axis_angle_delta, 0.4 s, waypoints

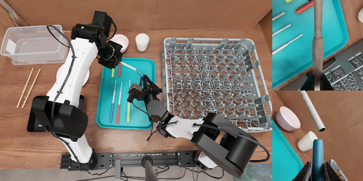R 348 -5 174, 98 20 -6, 17 -58 80, 13. L 419 106 207, 18 -31 -93, 82 -48 32, 8. Camera 70 35 793, 33 0 -94, -2 -100 -1

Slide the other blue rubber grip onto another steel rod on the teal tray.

right position: 0.1 0.1 0.9; rotation: 0.76 -0.65 -0.05 1.4; gripper: 0.0
left position: 0.0 -0.1 0.4; rotation: -0.45 -0.77 -0.45 0.7; gripper: 0.0
